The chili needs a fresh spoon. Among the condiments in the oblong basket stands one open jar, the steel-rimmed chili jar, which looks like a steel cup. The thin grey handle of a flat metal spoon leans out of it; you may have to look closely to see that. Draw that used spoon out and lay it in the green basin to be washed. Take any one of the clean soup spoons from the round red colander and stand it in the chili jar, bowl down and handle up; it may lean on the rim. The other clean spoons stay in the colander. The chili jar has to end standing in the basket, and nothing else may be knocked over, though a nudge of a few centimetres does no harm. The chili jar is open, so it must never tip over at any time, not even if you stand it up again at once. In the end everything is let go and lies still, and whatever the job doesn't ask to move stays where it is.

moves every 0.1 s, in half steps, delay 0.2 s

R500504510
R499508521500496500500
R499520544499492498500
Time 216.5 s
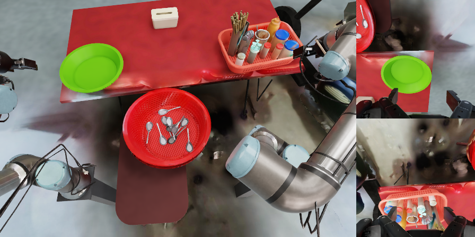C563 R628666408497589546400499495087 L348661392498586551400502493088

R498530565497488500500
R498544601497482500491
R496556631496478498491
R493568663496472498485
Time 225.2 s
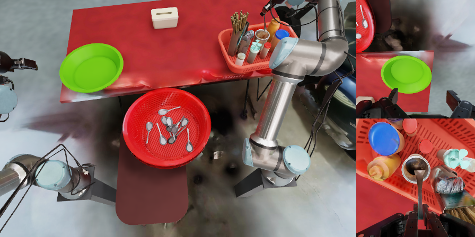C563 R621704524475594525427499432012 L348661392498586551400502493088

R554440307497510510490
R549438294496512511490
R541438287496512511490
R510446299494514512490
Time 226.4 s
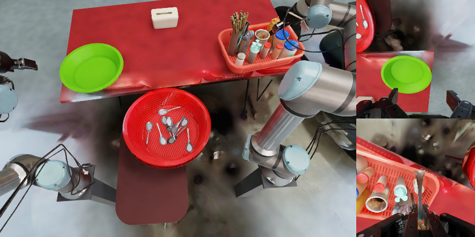C563 R613689468466591525418484445012 L348661392498586551400502493088

R261528477495518517490
R257528480494518515490
R257530480494518515490
R256530481492518516490
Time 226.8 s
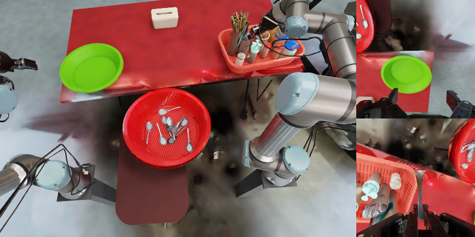C563 R586692464462589525415477452012 L348661392498586551400502493088

R257534482492518516490
R257532482492518516490
R257532482492518516490
R256532481492518516490
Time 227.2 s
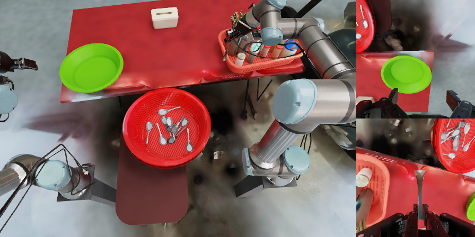C563 R556695462458587526413470460012 L348661392498586551400502493088

R256530481492518516490
R256532481492518516490
R256532481492518516490
R256532484492518516490
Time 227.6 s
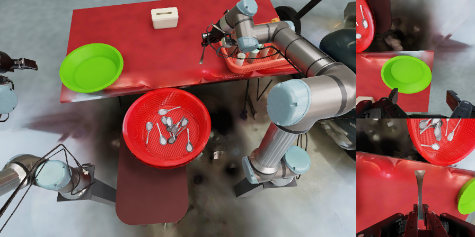C563 R527699460454585527413463467012 L348661392498586551400502493088

R256532484492518516490
R254532482492518516490
R254532482495518517490
R254532482495518517490
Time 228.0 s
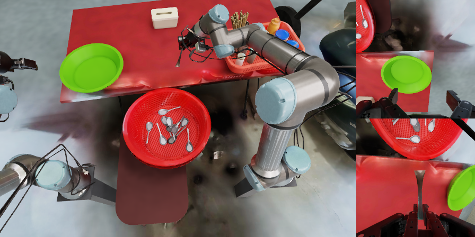C563 R498702459451582528413457475012 L348661392498586551400502493088

R256532481495518517490
R256532481492518516490
R256534481492518516490
R256534481492518516490
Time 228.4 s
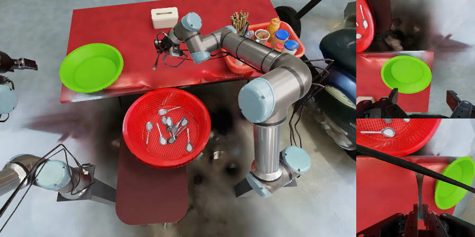C563 R469706457447580530415450482012 L348661392498586551400502493088

R256534481492518516490
R257540482492518516490
R257548482492518516490
R271566487492518516490
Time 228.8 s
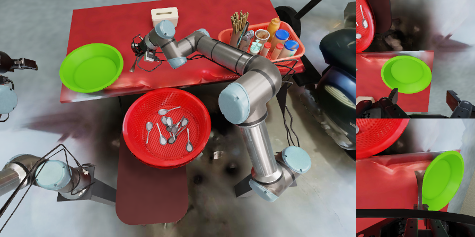C563 R440709455444577532418444490012 L348661392498586551400502493088

R282584491492518516490
R321608499494516515490
R355626507494514512490
R396634510496512511490
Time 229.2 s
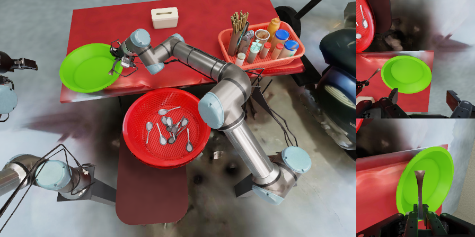C563 R412716454442574534421439498012 L348661392498586551400502493088

R426634515496510508490
R447618516498508507490
R461602515498506504490
R467586513
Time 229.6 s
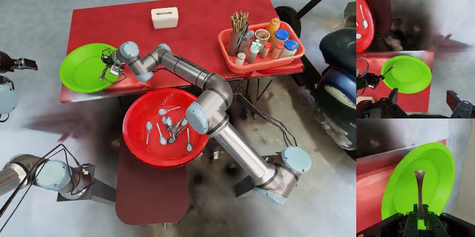C563 R398730456440572536424435504012 L348661392498586551400502493088

R471576512
R476566511
R479558509
R485542507498500501515
